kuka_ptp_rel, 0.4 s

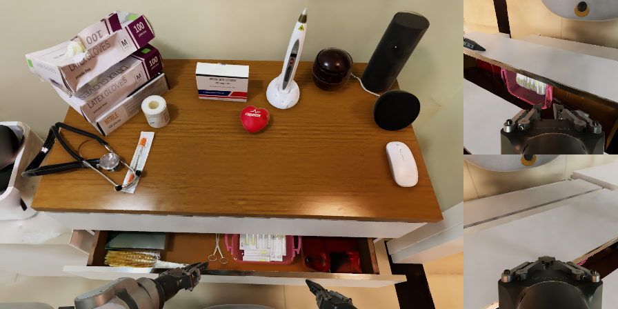R joints -92 30 -20 111 -106 -12 -15, 210 -168 -229, 56 40 -72, 3 87 50, 0. L joints 38 -20 73 -125 84 20 27, 239 105 -151, 44 -48 -76, 2 85 -53, 20. Camera 113 38 627, 49 0 -87, 1 -100 1

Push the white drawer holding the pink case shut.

R: PTP_REL {A1 5.44, A2 1.84, A3 1.71, A4 -1.75, A5 2.74, A6 6.12, A7 -0.02}
L: GRIP(20.5)
